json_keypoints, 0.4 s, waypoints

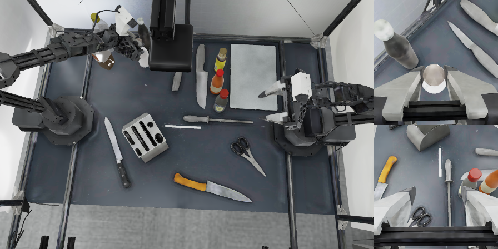R 1 -244 298, -1 81 -58, 100 1 0, 62. L 276 180 180, 48 -50 -72, -72 -69 0, 25. Camera -267 -27 1037, 26 1 -96, 5 -100 0
{"right": {"points": [1.3, -341.9, 367.4, -40.6, -244.4, 297.9, 41.6, -243.9, 297.7]}, "left": {"points": [218.0, 240.3, 265.7, 259.5, 164.3, 179.6, 292.2, 195.6, 179.6]}}

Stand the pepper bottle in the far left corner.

{"left": {"points": [219.8, 241.6, 245.3, 270.7, 174.9, 158.8, 285.0, 188.9, 158.7]}}
